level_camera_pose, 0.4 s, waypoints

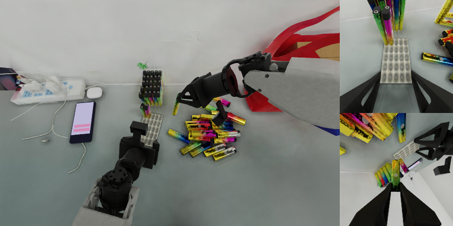R 34 405 245, -70 70 13, -56 -43 -71, 21. L -86 518 143, 15 70 70, 98 1 -22, 69. Camera 532, -1 90 43, 100 1 0
R508601311430570513444457429021 L479630286515570570598501478069

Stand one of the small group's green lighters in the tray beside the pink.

R498600308428569504468471410011 L479630285515571569598501478065
